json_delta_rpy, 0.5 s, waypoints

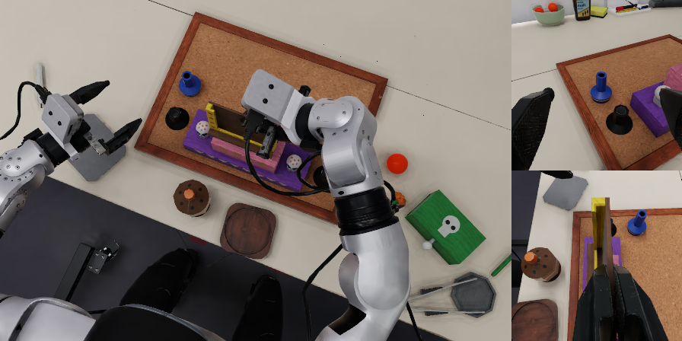R 351 49 203, -2 77 -64, 100 1 -1, 3. L 314 254 147, 88 -42 -22, -42 -91 1, 80. Camera 147 -46 849, 21 8 -97, 37 -93 0

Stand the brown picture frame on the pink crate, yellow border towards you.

{"right": {"position": {"x": 2.5, "y": -2.4, "z": -3.9}, "rotation": {"roll": 0.1, "pitch": -0.2, "yaw": -0.9}, "grip": 0.00}, "left": {"position": {"x": 0.0, "y": -0.2, "z": 0.1}, "rotation": {"roll": -0.1, "pitch": -0.1, "yaw": 0.0}, "grip": 1.00}}
